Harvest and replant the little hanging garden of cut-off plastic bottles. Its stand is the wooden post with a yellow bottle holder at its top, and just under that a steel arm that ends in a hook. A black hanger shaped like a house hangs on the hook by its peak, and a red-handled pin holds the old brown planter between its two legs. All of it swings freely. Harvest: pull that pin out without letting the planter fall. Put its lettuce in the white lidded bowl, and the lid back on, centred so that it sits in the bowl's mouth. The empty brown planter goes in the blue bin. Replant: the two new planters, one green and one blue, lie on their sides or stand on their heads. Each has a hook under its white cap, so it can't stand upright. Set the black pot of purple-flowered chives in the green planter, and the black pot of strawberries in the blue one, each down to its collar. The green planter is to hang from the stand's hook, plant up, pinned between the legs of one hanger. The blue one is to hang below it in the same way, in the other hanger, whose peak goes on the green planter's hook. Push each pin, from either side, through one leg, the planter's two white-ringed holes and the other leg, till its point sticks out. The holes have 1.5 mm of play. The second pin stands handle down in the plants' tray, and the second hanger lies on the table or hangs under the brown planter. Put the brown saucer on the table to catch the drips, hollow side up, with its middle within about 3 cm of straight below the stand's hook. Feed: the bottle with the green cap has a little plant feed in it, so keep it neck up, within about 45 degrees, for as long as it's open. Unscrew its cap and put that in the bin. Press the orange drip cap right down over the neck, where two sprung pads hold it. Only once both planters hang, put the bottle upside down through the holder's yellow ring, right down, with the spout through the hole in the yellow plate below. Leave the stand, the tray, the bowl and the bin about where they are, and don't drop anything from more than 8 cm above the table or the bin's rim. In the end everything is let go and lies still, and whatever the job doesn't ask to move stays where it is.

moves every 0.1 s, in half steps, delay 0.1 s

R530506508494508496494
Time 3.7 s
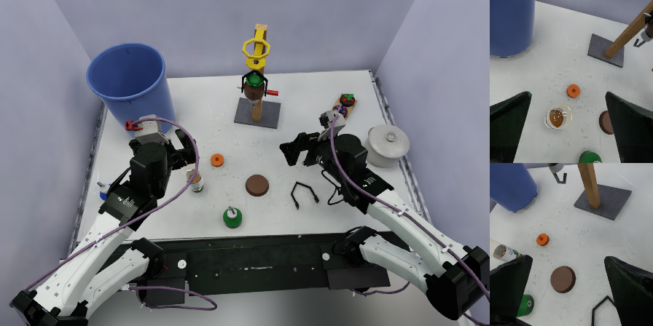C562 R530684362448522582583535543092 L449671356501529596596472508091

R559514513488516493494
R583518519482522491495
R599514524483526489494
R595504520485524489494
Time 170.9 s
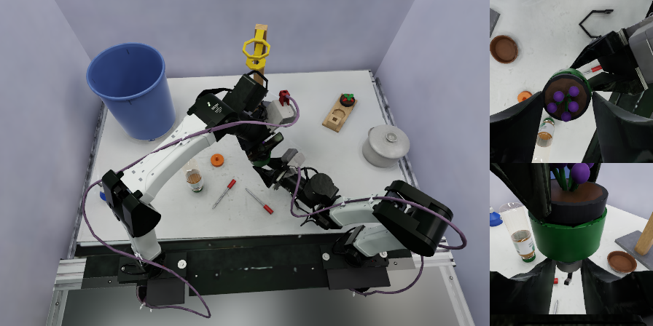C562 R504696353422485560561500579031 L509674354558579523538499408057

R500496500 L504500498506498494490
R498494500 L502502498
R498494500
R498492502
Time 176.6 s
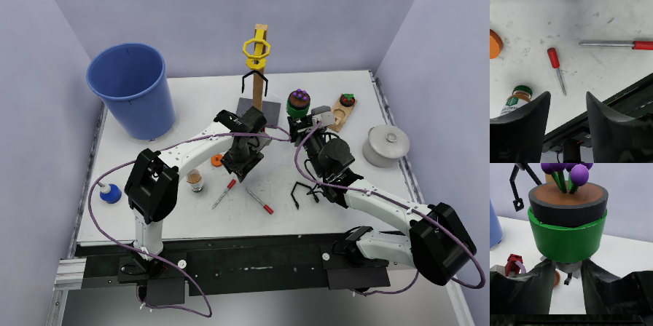C562 R531675381465484592593500536031 L490715353512599508574497432042

L475542515495484514500
L475536513497484514500
L475530513497486512500
L475526513497486512500
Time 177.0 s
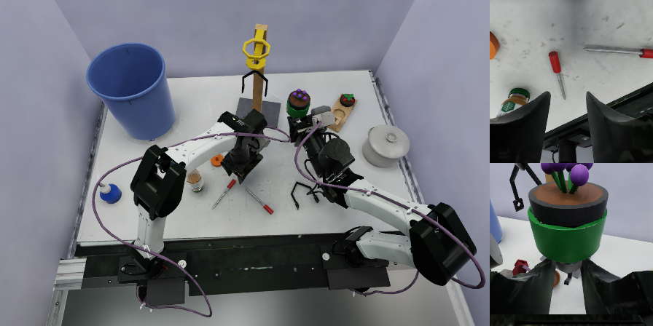C562 R531675381465484592593500536031 L489720354508600506577498436042

L477526511497488512500
L475526511497488512500
L477522511499490510500
L479514511500490508500
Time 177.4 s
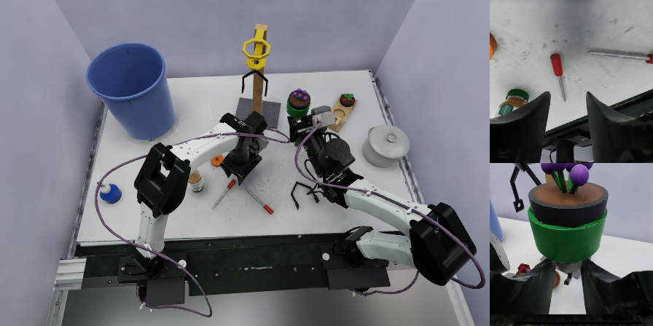C562 R531675381465484592593500536031 L488724354505600504579499438042

L481510511502492506500
L481510509502492506500
L481508509502494506500
L482508507500494508500
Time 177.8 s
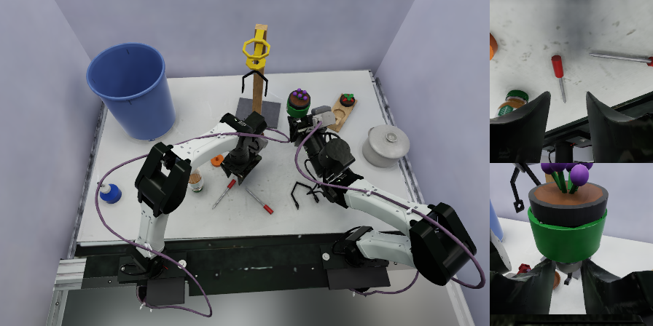C562 R531674381465484592593500536031 L488724354504600504579499439042

L482508507500494508500
L482506507500494506500
L486504503500496504500
L492500500
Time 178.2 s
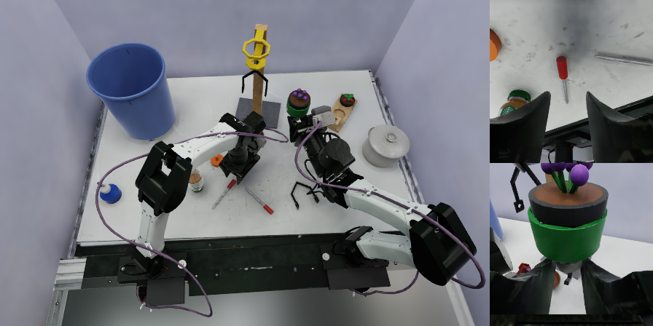C562 R531674381465484592593500536031 L486725355502600504581501441042

L496500496
L500498496
L500498496
L502498496
L500498496
L502498496
L502498498
L502496498
L502496498
L502496500
L502516502500498500500
L502534502500496500500
L502546504500494500500
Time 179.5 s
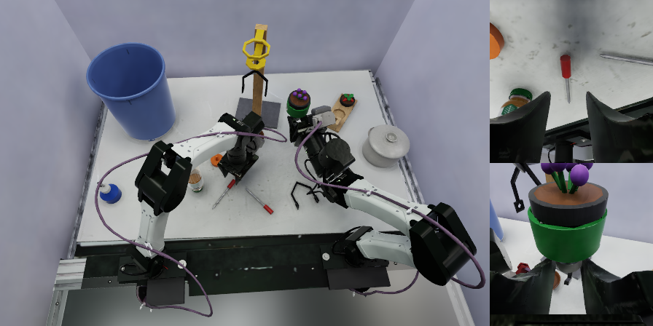C562 R531674381465484592593500536031 L485726355501600504581502442042

L504544506502494498500
L507542512
L509538513
L509536515
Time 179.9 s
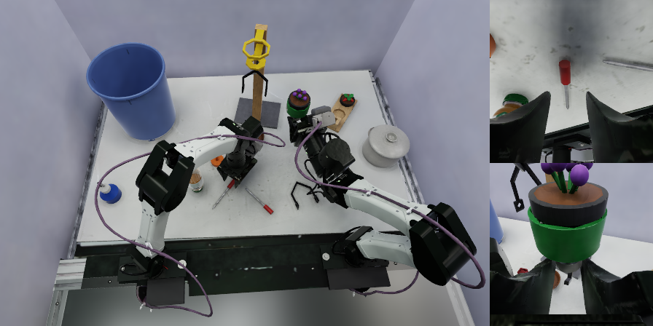C562 R531675381465484592593500536031 L485731354500600503582502443042

L507536512
L505536510
L505534510
L506534508
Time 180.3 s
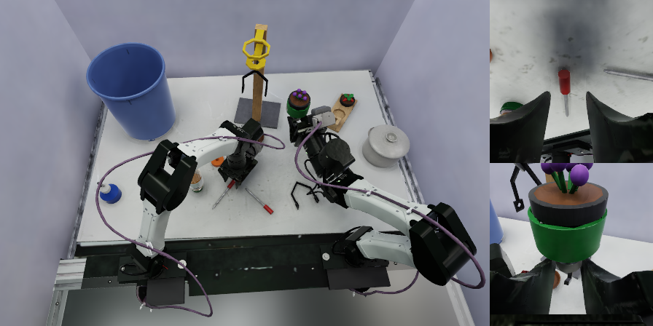C562 R531675381465484592593500536031 L485734355501600504583501444042

L505528510
L504522508
L504516508
L504514506
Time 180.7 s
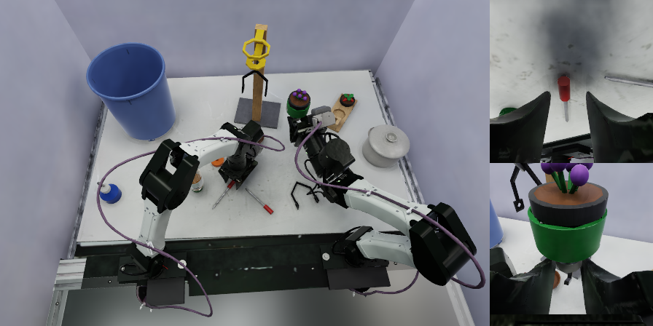C562 R531675381465484592593500536031 L485736355501600504583501444042

L502514506
L502514506
L502514504
L500510504
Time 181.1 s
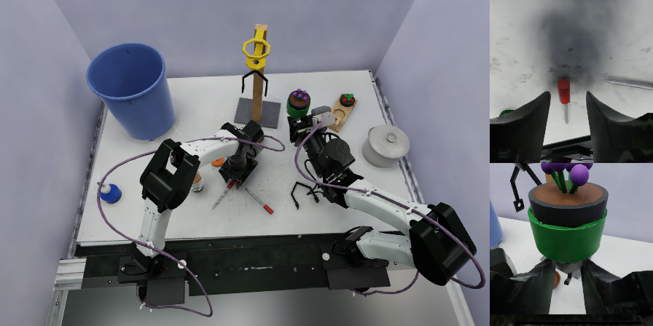C562 R531675381465484592593500536031 L486737356501600504583501444042

L500504502
hold
L500500502500498500460
L500500502500498500460
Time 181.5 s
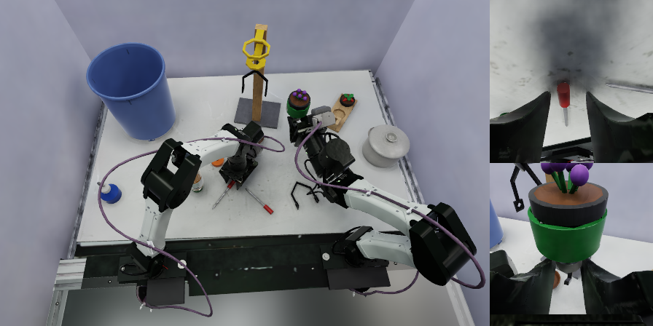C562 R531675381465484592593500536031 L486738355502600504583501444029

L498500502500500502472
L498500504500500502487
L498500504500500502487
L498500502500500502487
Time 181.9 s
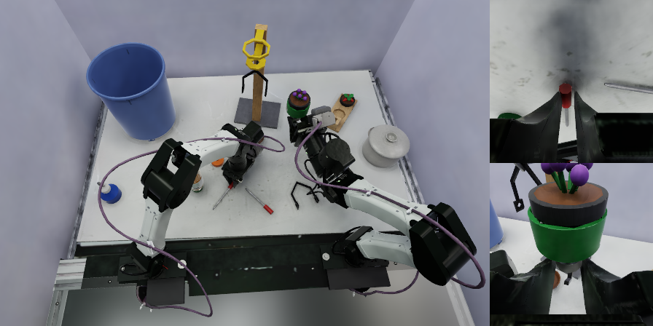C562 R531675381465484592593500536031 L486738355502600504583501444013

hold
hold
hold
hold
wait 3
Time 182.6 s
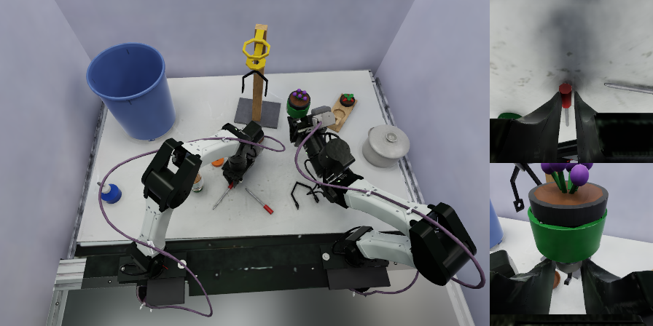C562 R531675381465484592593500536031 L486738355501600504583501444013

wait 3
L504470508504500498490
L509442513508500494490
L511434515508500492490
L514428509507500490490
L510426503505500490490
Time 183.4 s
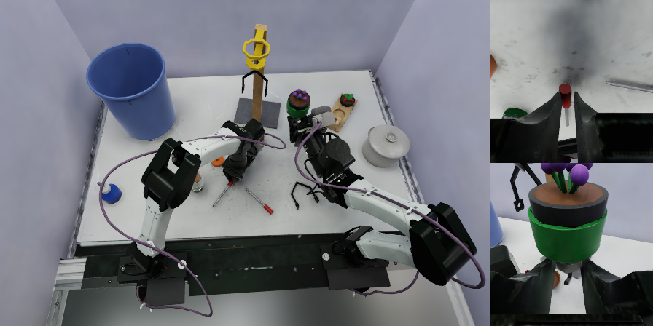C562 R531675381465484592593500536031 L486735357499600506583504445013

L514430497505496488490
L518434493505492484490
L531434490507480476490
L543432486510470469490
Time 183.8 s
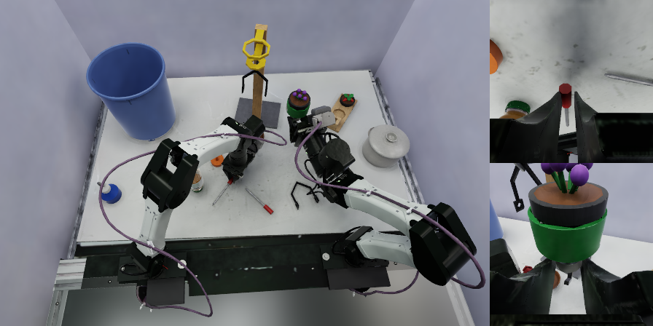C562 R531675381465484592593500536031 L486732357499600506584504446013

L547426489512460463490
L549424489512456459490
L546422495511454457490
L544422503511454455490
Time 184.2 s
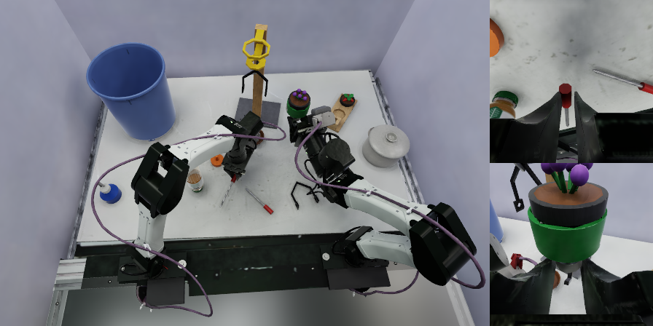C562 R531675381465484592593500536031 L489724357508599513593497465013

L535418512511452455490
L527414520511452455490
L520406529513452455490
L518400533515454453490
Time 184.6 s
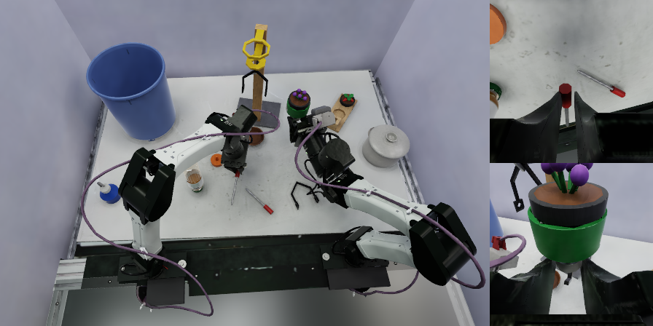C562 R531675381465484592593500536031 L490718359517597520598486484013

L512396539515454453490
L508392543515456453490
L503390546517456453490
L501388550517456453490
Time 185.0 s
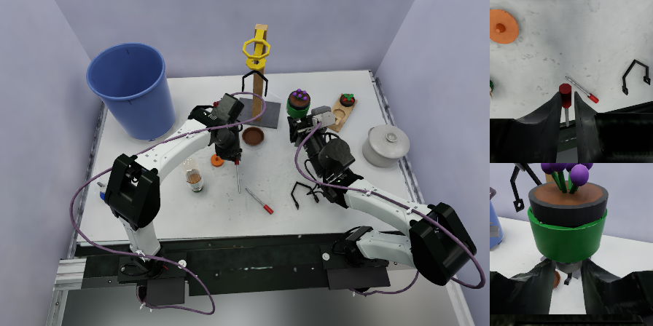C562 R531675381465484592593500536031 L488708366524592530596473507013

L510404537516470461490
L508398541518472461490
L505392546520472459490
L508396541522478463490
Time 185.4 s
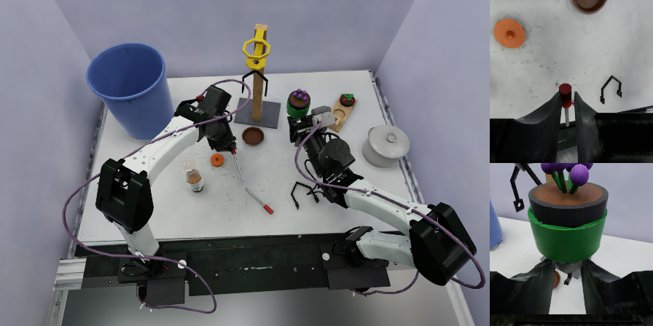C562 R531675381465484592593500536031 L485702371527589538589463525013

L499384550526474461490
L497376554526470459490
L503388544524478463490
L495384552526474461490
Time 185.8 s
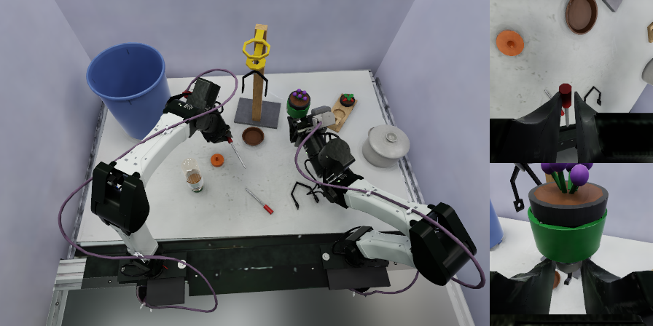C562 R531675381465484592593500536031 L481694379528584547578452539013

L491384552528472460490
L498394540526478465490
L491386548528474464490
L487382551530470462490
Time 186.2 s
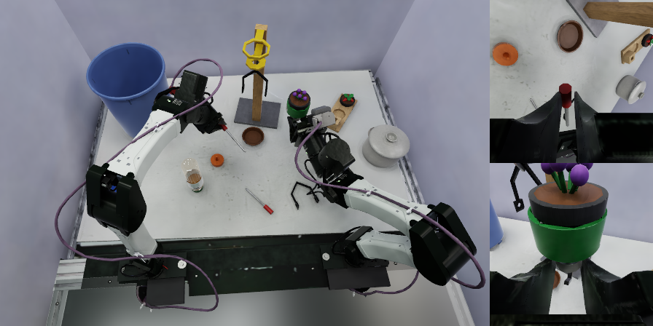C562 R531675381465484592593500536031 L477690385527580554568445548013

L476380561532464458490
L466380564535460456490
R470498496500504500490 L471386556534464460490
R440496493500506500490 L475398547534468464490
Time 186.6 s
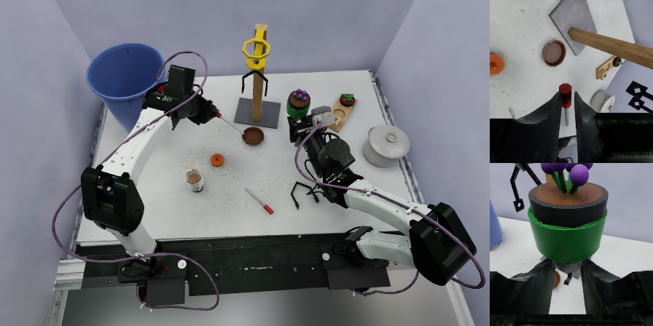C562 R531675381465484592593500536031 L471683393526573563550434556013

R414494491502510500490 L480410537530472468490
R432480498506510502490 L489424523526482473490
R445462509510520505490 L485434521525480475490
R451454515514524509490 L483438519525480475490
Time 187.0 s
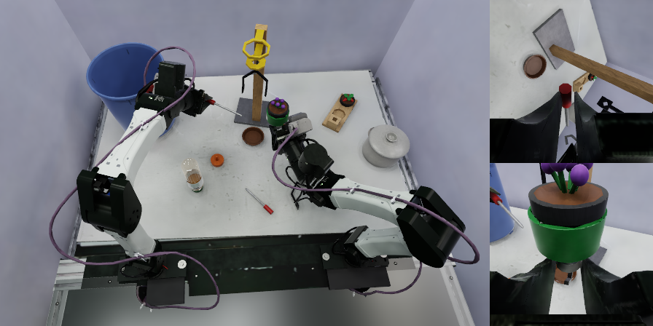C562 R517680378462489592592499538031 L466678399522567571534426559013

R431454516512526509490 L477440521526476473490
R441464509510518507490 L483436517525482477490
R451478523508524504490 L483436521527482478490
R458486536508528506490 L487440521527482478490
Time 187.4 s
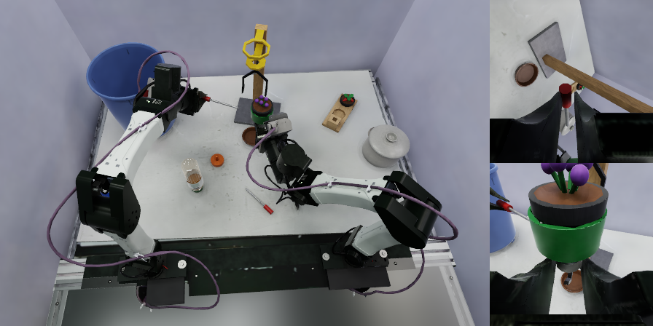C562 R506679379468487594595499532031 L462679402518564575521423560013

R449494547508530506490 L487444521527482478490
R460496534506522504490 L491444516525486481490
R482496529506518502490 L501442516525492485490
R502488530506516504490 L511442517523498489490
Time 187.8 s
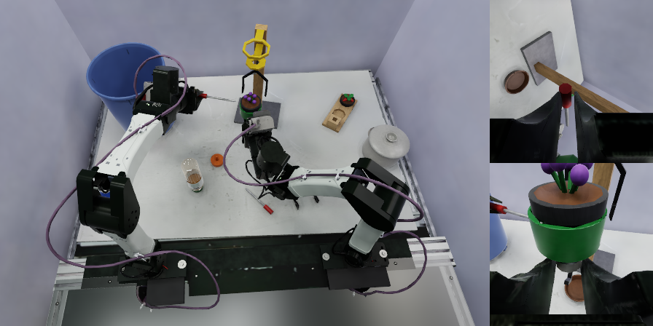C562 R499683385478486597598498522031 L460680405514561578511420560013

R506488536506516506490 L515446517523500491490
R508496539506514504490 L517452517519502491490
R510500537504514502490 L519456519518504493490
R510498533504512502490 L521460517516504493490
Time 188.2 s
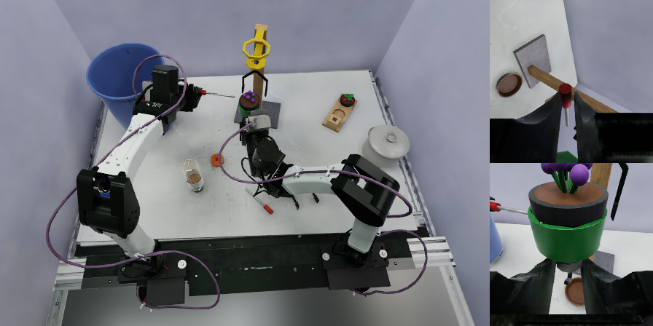C562 R499685389484485598599499517031 L459679407512558580508419558013

R506492530504510502490 L523456517518504493490
R506488528504508502490 L523448517518506493490
R506490528504508502490 L525444517520506493490
R506492526504508502490 L527444518520506493490
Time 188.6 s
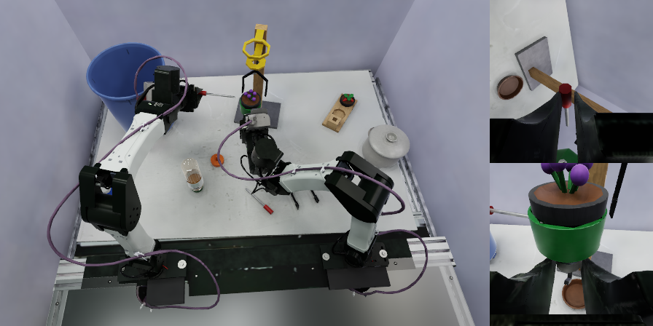C562 R500686391486485598599500514031 L459681408512559580507419559013

R503492522504508502490 L525446513518506493490
R503490518504506502490 L525446511518506493490
R503486514504506502490 L523444511518506493490
R503482514504506502490 L523444509518506493490
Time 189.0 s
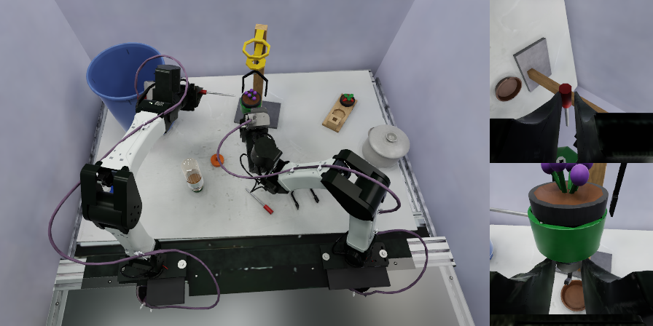C562 R500687392487485598599500513031 L459681409511559580507419559013

R503482512504506500490 L523444509518506493490
R503484512 L524444507518508493490
R503488510 L520448507518506495490
R504496508 L518460503514506495490
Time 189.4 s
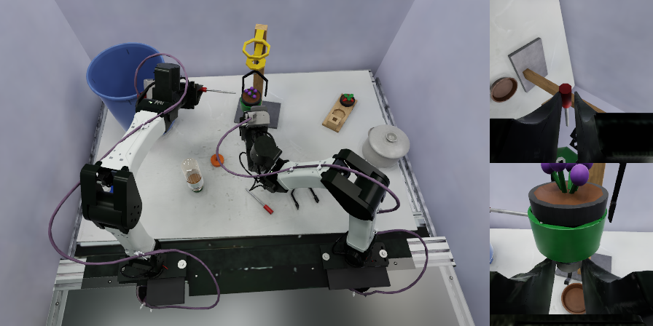C562 R500685393489483598599501512031 L460678410512556582506417556013

R502500504 L516472497508506496490
L508480494506504496490
L502484494
L500486494
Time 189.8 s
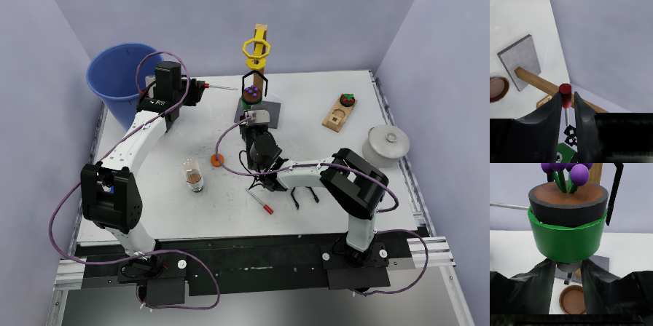C562 R500685394490483598599500510031 L462675411514553584506415552013

L498492494
L498498494
L498506496
L498512498
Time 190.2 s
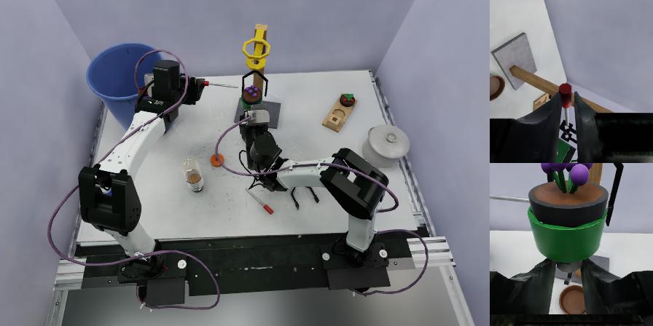C562 R500685394490483598599500510031 L462672410515550585506414550013

L498514498
L498514498
L498514498
L498514498
L498512498
L498510500
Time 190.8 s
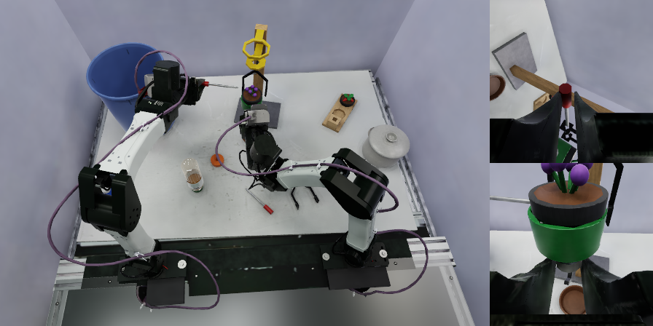C562 R500685394490483598599500510031 L462673410515551585506414550013

L498506500
L498504500
hold
hold
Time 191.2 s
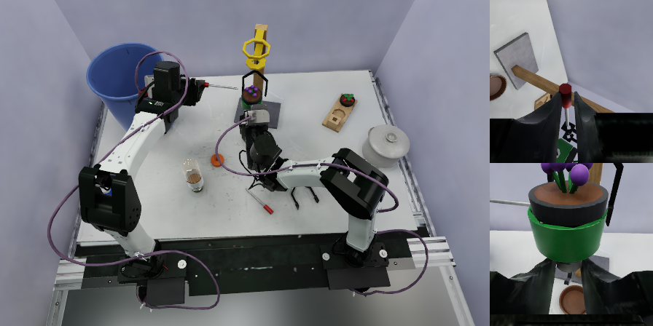C562 R500685394490483598599500510031 L462674410515551585506414551013

hold
R501500510
R505500520
R506500530
R510504537
R506512534
R502514530
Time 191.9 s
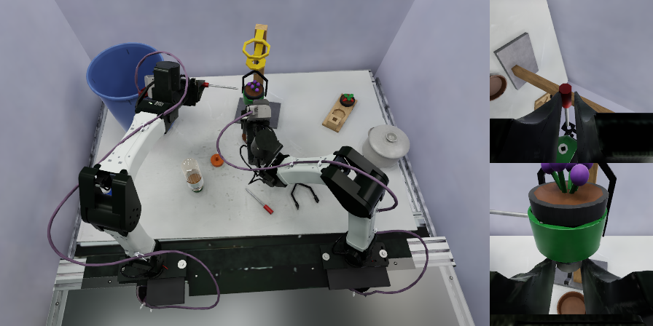C562 R502683398492482598600501508031 L462674410515551585506414551013

R498514526496494500490
R497510526498494500490
R497510520498494502490
R497510520
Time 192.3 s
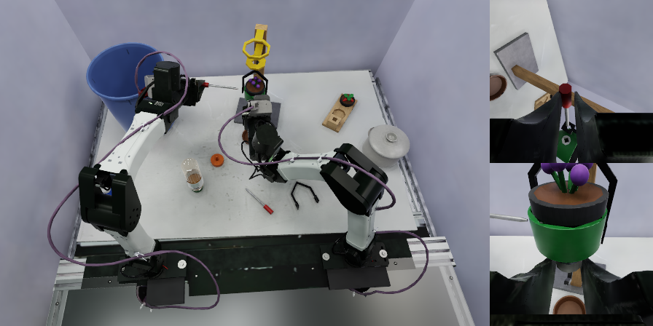C562 R503683402492483598600499508031 L462674410515551585506414551013

R497512518
R497510518
R499508520
R499508522
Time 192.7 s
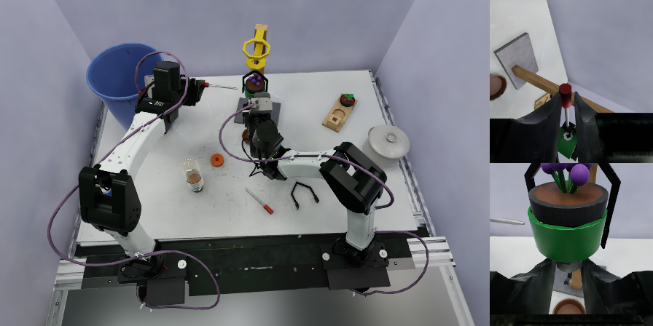C562 R503684404491483598600499509031 L462674410515551585506414551013

R499508520
R497510516
R497510510
R498508506
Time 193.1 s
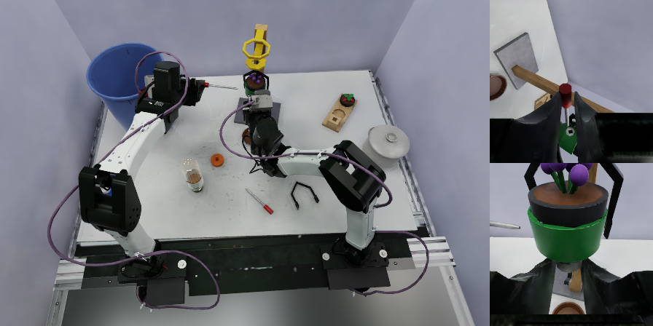C562 R503684406491483598600499509031 L462674410515551585506414551013

R498506506
R498506506
R498506504
R498506504
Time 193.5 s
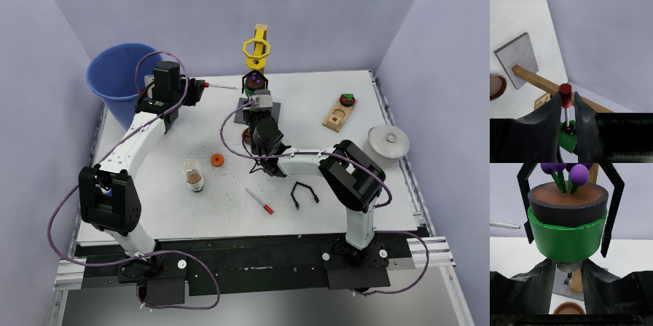C562 R503684406490483598600500510031 L462674410515551585506414551013

hold
hold
hold
hold
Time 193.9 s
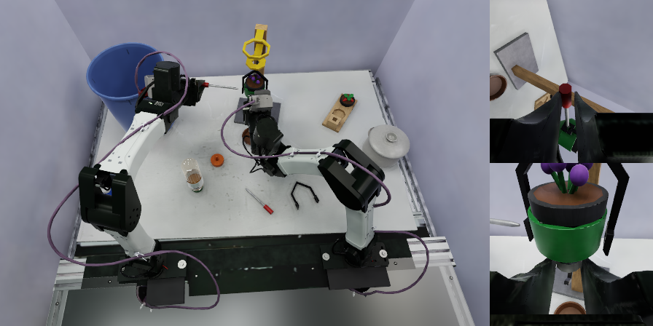C562 R503685406489484598599500511031 L462674410515551585506414551013

hold
L506498500
L512498501
L514496501
L512496501
L508494502
L502494504
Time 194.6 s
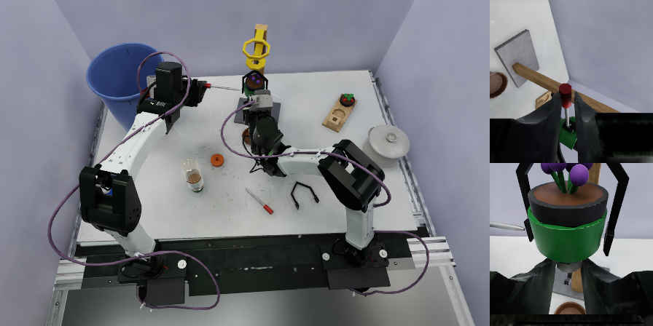C562 R503685406489484598599500511031 L463674409516552584506414551013

L502494504
L502494504
L502494504
L500494504
L500494504
L500494504
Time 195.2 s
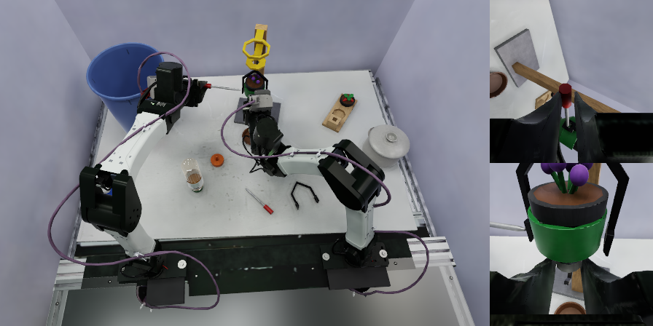C562 R503685406489484598599500511031 L463674409516552584506415552013

L500492504
L500494504
L500498504
hold
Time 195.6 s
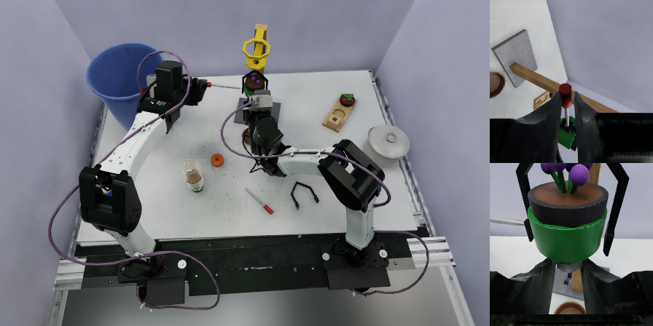C562 R503685406489484598599500511031 L463673410515551585506414551013

L500504502
hold
hold
hold
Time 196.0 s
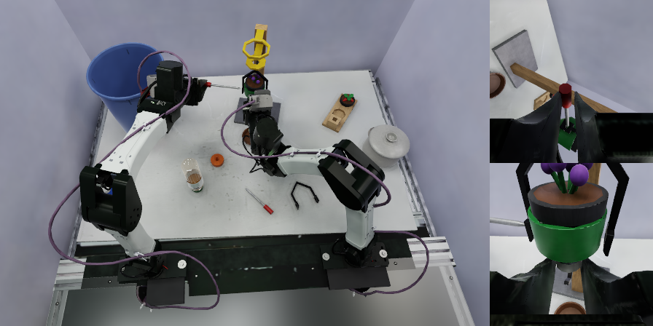C562 R503685406489484598599500511031 L463673410515551585506414551013

hold
L500500500500498502490
L500500500502496502490
L504502500
L508502498
L514500497
L516500497
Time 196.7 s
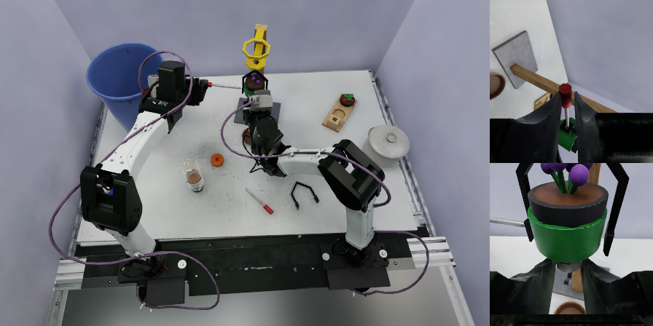C562 R503685406489484598599500511031 L464673410514551585506414551013

L516500497502498500490
L516500497
L514498497502496500490
L514498499
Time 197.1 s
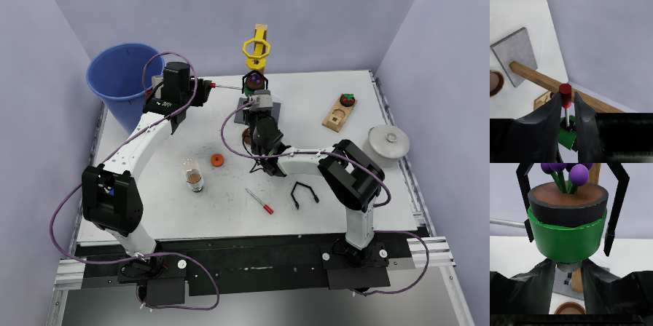C562 R503685406489484598599500511031 L467673409513551585506414551014

L512498499
L508498498
L504500500
hold
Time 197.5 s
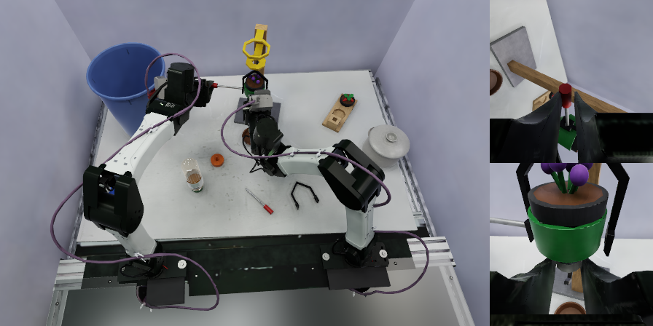C562 R503685406490484598599500511031 L469673409512551585506414550014

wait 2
L520500501
L532502500500504500490
L542502500500506498490
L530502500
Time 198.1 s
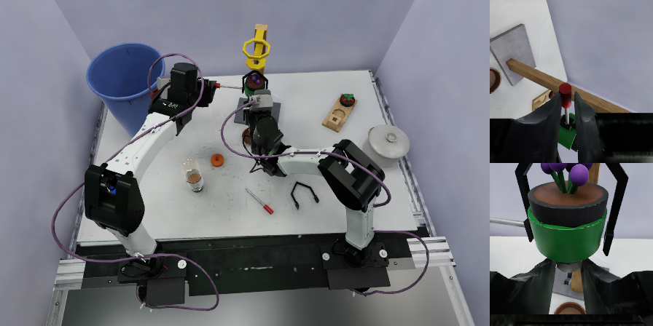C562 R503685407490484598599500510031 L472673409513551585506414550014

L522502499
L518502501498502500490
L522500501
L522502499498504500490
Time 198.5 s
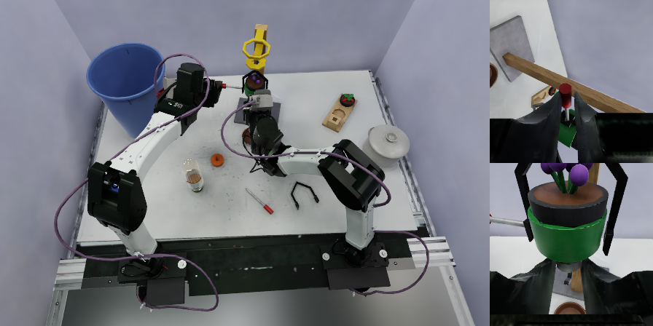C562 R503685407490484598599500510031 L476673409515550585506414550014

L516504499
L514504499498502498490
L512504499
L508504498
